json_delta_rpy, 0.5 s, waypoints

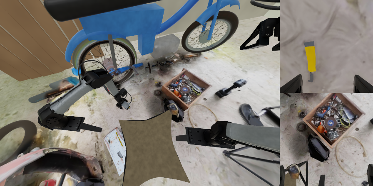R 272 -450 751, 48 -1 -88, -3 -100 0, 98. L 248 161 99, -13 -18 -97, -90 44 4, 61. Camera -43 -76 937, 49 9 -87, 10 -99 -5

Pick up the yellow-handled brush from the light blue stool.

{"right": {"position": {"x": 0.0, "y": 0.0, "z": 0.2}}, "left": {"position": {"x": -70.8, "y": 31.1, "z": 26.0}, "rotation": {"roll": -8.9, "pitch": 5.5, "yaw": -8.3}, "grip": 0.55}}
